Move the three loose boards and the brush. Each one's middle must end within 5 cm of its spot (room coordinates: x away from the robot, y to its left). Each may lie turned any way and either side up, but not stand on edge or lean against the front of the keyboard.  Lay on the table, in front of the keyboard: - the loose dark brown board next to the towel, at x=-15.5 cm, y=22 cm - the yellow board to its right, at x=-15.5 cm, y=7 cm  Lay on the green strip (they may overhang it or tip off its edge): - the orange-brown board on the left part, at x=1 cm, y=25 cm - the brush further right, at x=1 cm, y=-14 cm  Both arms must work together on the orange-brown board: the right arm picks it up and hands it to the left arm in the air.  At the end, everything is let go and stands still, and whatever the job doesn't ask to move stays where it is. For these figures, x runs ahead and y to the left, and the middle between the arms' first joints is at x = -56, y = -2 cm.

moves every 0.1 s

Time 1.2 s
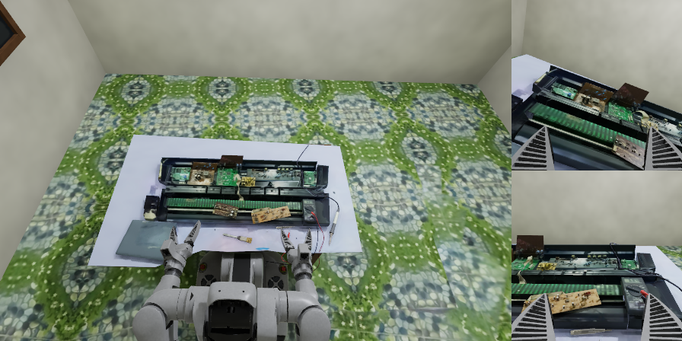C556 R555799366499537593600501501119e536757205 L429796370502534594594467510119e440758207

R500501504498496498500 L504502505498505504500
R499502508497493496500 L508503510496510507500
R497503516495487493500 L516501518495517511500e442542529
R497503521493483490500 L521501523494522514500e426552548
R496501527491479488491 L524501527493525517492
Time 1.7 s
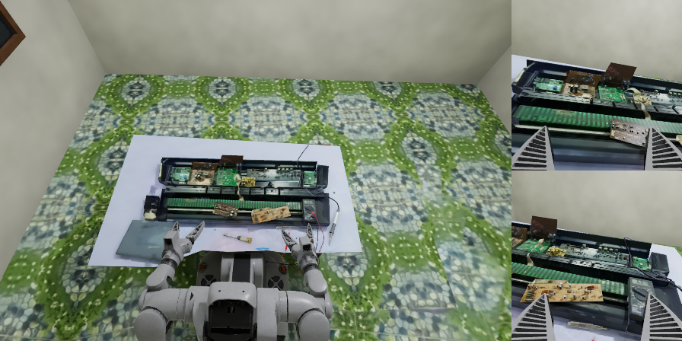C556 R555802372486547587597491521117e552772218 L433800375518545587598484489117e421772219

R495500530491477487491 L525500529492526518492
R497500532492477486492 L518497524495520514495
R499502532491476485500 L509496518498513510500e447501554
R501503530490476485493e589478585 L508500513497511508500e442479540
R504503529491477484495 L505504512496511510500
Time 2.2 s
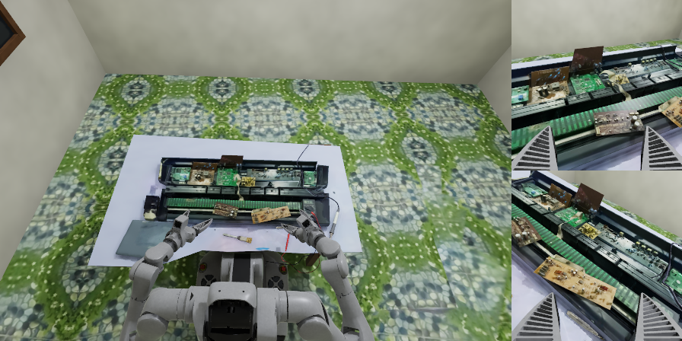C556 R553805385466567566576479561102e593780257 L443801384533557576592499461110e390777252

R506505527491477483493 L506506518494517515495
R502505526491476484500 L509508522492523518495e431431582
R504503526493477485494 L507508525492525520494e444416588
R505501526494479486500 L507505527493524520500
R505498523495483489500 L504501525495520518495
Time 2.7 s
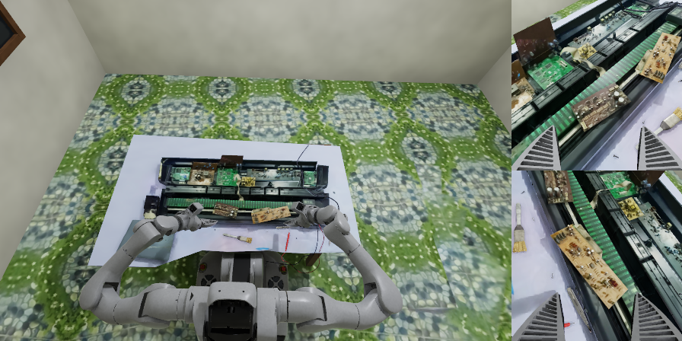C556 R552814392463585536542480589092e613756286 L452810389540578548567512427101e366747288

R508490525498486491500 L498493527498516515500e495428557
R505487525500487492495e495494537 L498490528500514512500e502451547
R503486527500487493495e489506538 L497487530501513511500
R495493523498485493494 L503486527500514510500
R496495524497483491500 L506491523498514510500
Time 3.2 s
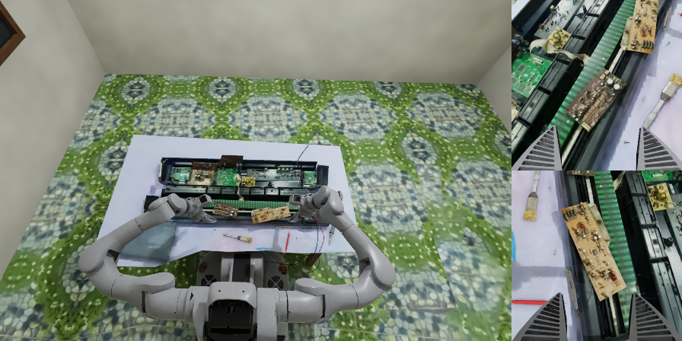C556 R555818397470594518516486598084e611751305 L453814395533589531541516410099e369729314

R495494523497484493500 L508493523497515510493
R495492522498486494500 L509494523497517511493
R499490522499488494495 L513496526496522513493
R499489522499488494495 L514500527495525516500
R498492521498487494495 L515501527495526517494
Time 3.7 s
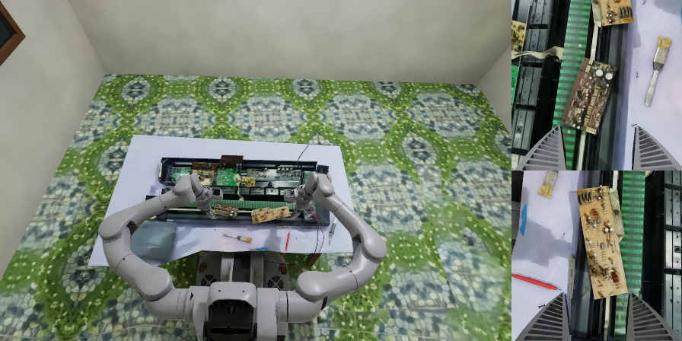C556 R555823401479598502492496600077e606743321 L456820401516598509504509400087e385719338

R497493521498486494500 L517504525494527517500
R496491520499488495500 L515504519495522513500e556470537
R495493516499490496500 L512503515496516510500e547473525
R496494510500494498500 L508495513499508505500
R496494506 L506495506500503501500
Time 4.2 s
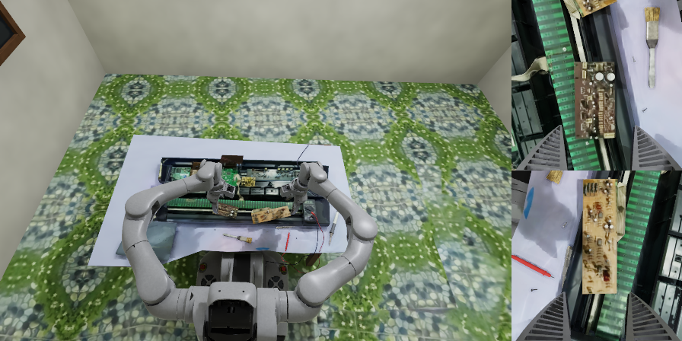C556 R555822407487599496477501597075e601734332 L460823408500600500476500403084e406709352

R498498501
hold
hold
hold
hold
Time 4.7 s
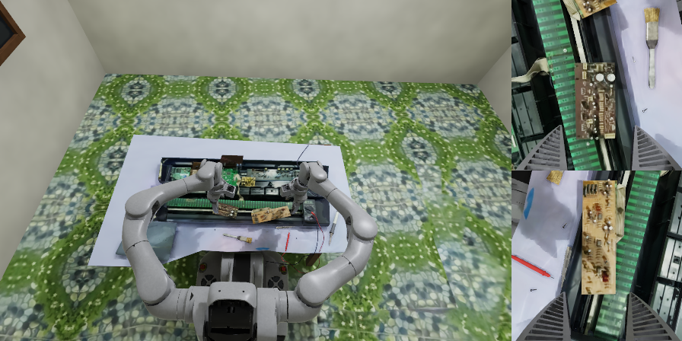C556 R554822407486599496476500597075e601733332 L461822408500600500475500403084e405709352

hold
L501509500502500497500
L503517500503499494500
L505526498504499491500
L506531498504499490500e479515489
L504529496502499493500e490510495
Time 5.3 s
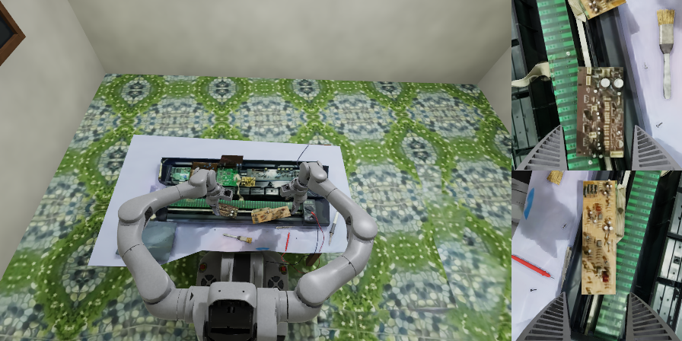C556 R554822407486599496476500597075e601733332 L462832409512599506478508403084e398714349

L502522499
L503513500
L502510499
L502505499500501500495
L501503499500501500495
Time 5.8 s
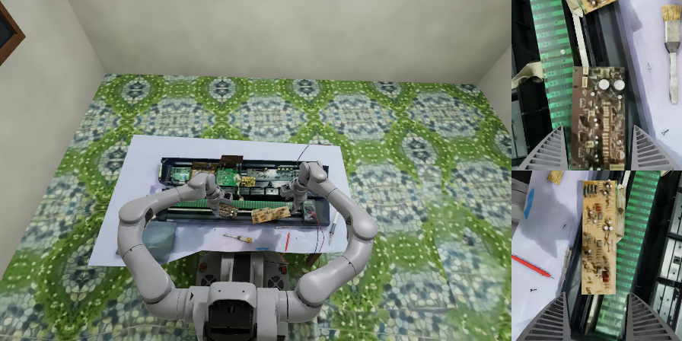C556 R554822407486599496476500597075e601733332 L463837408513599506478509403081e398716349

L500501500500500500490
L500501501500500500490
L500501500500500500490
L501501500500500500490
L501501500500500500490
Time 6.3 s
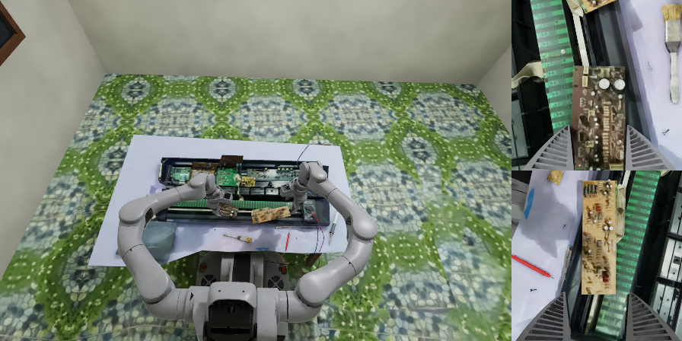C556 R554822407486599496476500597075e601733332 L463837408514599506478509403066e398717349

L500501500500500500490
L500501500500500500495
L500501500500500500495
L497486498500500500495
L495471497500500500505
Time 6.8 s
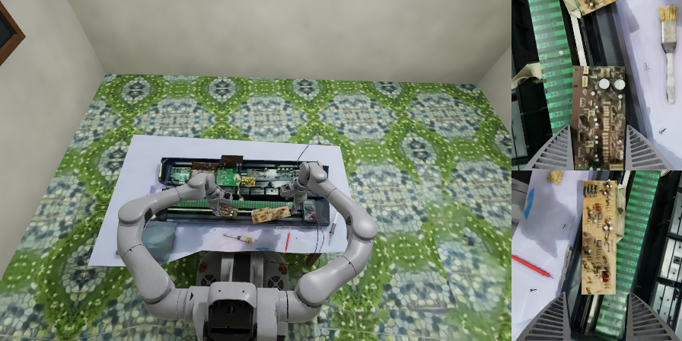C556 R554822407486599496476500597075e601733332 L463835407513599505477508403065e397715348

L488465495
L484466494
L488479496e489483491
L495491500e497489497
L499496502
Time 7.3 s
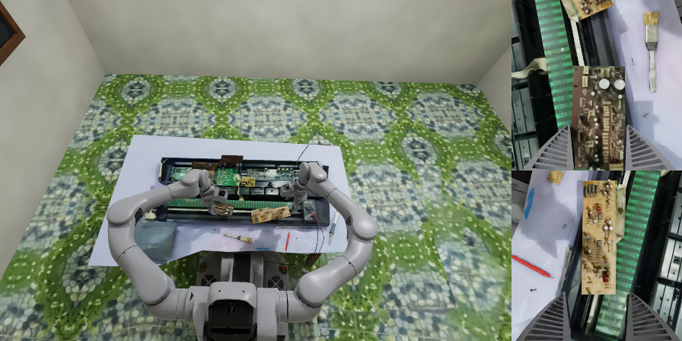C556 R554822407486599496476500597075e601733332 L458825405513599505478508403065e393708345

L501497501
hold
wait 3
L491501489499497500500
L481503478499494500500
R500501500501500501500 L464506463497490500500
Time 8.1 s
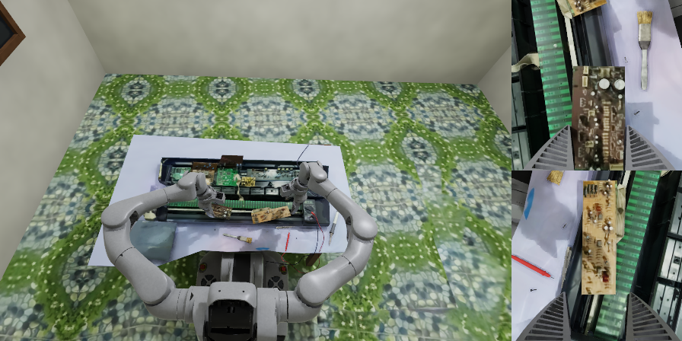C556 R554822407486599496476500597075e601733332 L453826399514599505482507402065e387708340

Re505488497 L454507453496487500500
R501502500e505485497 L449507448496485500500
R501495507503500501500 L449506447496485499500
R500500503503500502500 L456517456497487499500
R501504498 L464527465497489500500
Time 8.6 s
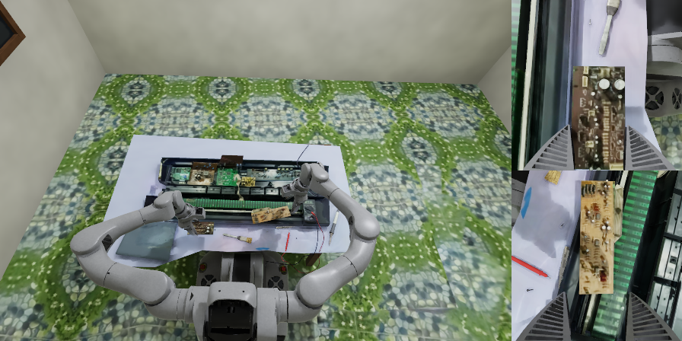C556 R554822408485599499476497597075e602730331 L432832376514599502503501400065e371710320

R502505497501501502500e506490495 L479538479498494500500
R501506497e505488496 L491542492
R501499503502500502500 L497537497
R500500502 L499530497
R501504498501501501500 L500518498
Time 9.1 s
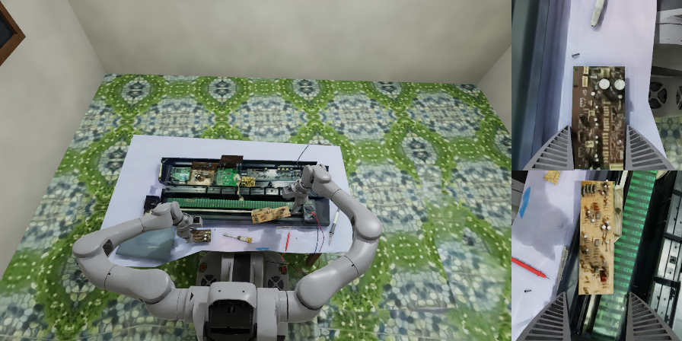C556 R555823407483598501476495597075e604727330 L428847373514599502507501400065e370716319

R501505497 L500510498
R502505497500501501500e503491497 L499504499
R503505498e503489498 L499502499
R500498503 L499501500500499500514
R499499502 L499502500500499500514
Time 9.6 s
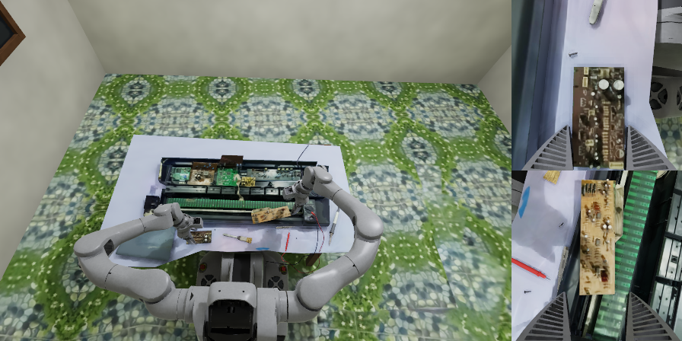C556 R555824407482598501477495597075e605725329 L429849372514599501507500400072e371717320

R500502499 L498501500499500501510
R500503499
hold
L498500502
hold
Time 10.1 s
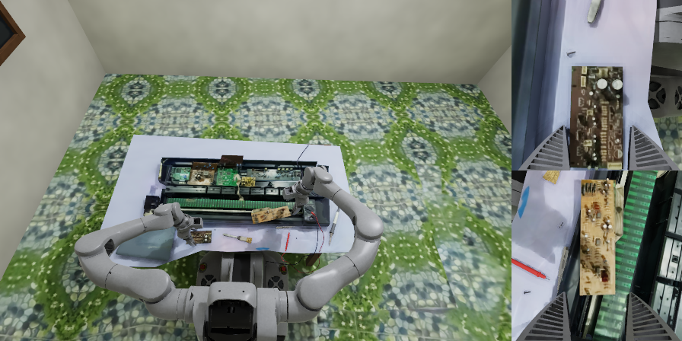C556 R555824407482598501477495597075e605725329 L428849372514599500507499400077e371717321

hold
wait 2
R498514500
R495529501
R494535497
R494533496500499500500
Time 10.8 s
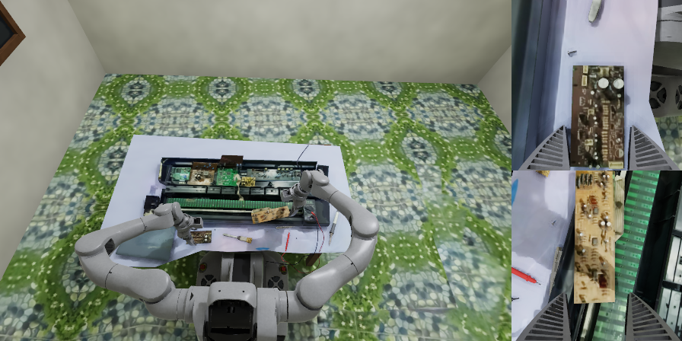C556 R553833408481598502477493597075e603728330 L428849372514599500507499400077e371717321

R497522497
R500513497
R501506498499500500495
R501504498499500500495
R500502498499500500490
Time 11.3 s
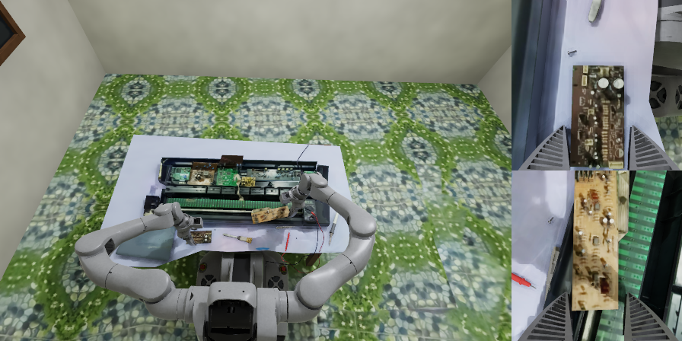C556 R553837408481598502477493597068e603730331 L428849372514599500507499400077e371717321

R500502498500500500490
R500502497500500500490
R500502498500500500490
R501501499500500500490
R501501500500500500490
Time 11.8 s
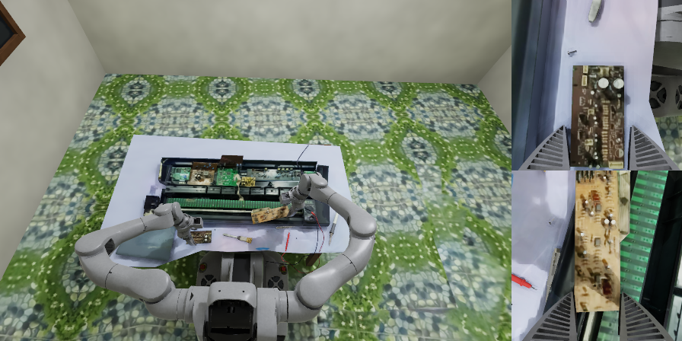C556 R552837407481598502476493597056e603730331 L428849372514599500507499400077e371717321

R501501499500500500495
R501501499500500500495
R499487499500500499495
R497473499500500499505
R494465502
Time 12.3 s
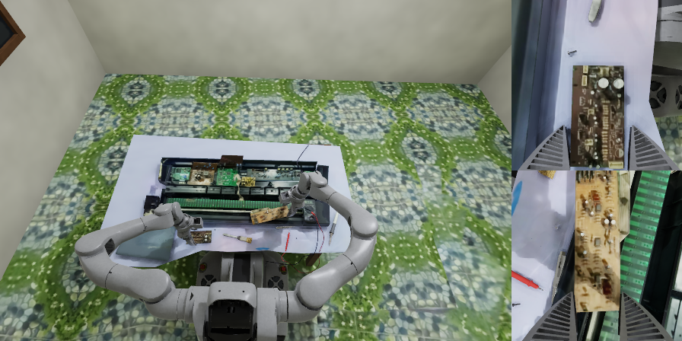C556 R551832406481598501475494597056e603728331 L428849372514599500507499400077e371717321

R490464505
R493478504
R498490503
R500497501
R501497501
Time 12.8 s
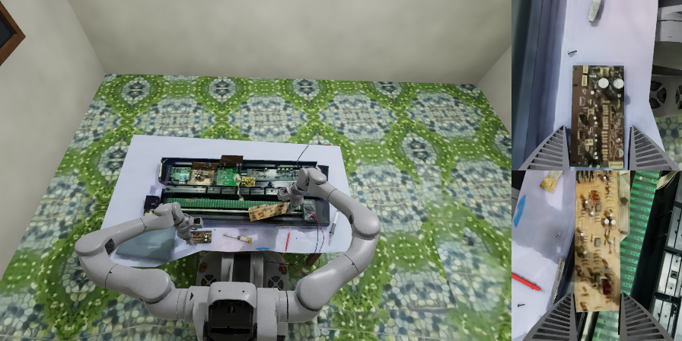C556 R549826407481598502475494597056e603725331 L428849372514599500507499400077e371717321

R501497502
R501497502
R500498501
hold
hold
